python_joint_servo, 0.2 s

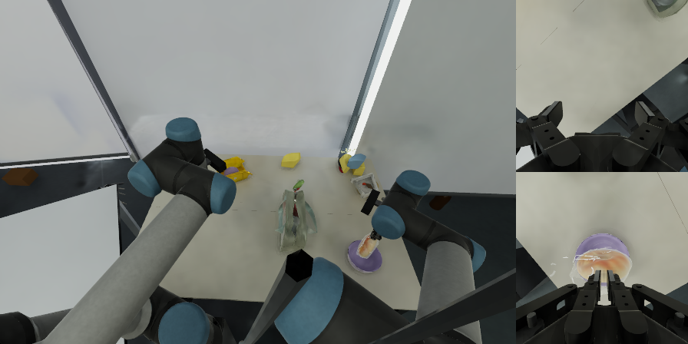R joints -219 -112 135 -114 -90 -96, 320 -339 214, 0 0 -100, 83 -56 0, 8. L joints -203 -116 116 -89 -90 19, 330 254 355, -1 1 -100, -66 -75 1, 85. Camera -106 52 979, 68 4 -73, 5 -100 0
right.servo_j([-3.829, -1.950, 2.360, -1.985, -1.571, -1.668])
right.gripper.move(0.008)
left.servo_j([-3.542, -2.026, 2.026, -1.557, -1.573, 0.323])
left.gripper.move(0.085)

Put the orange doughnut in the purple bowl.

right.servo_j([-3.835, -1.953, 2.370, -1.990, -1.573, -1.675])
right.gripper.move(0.000)
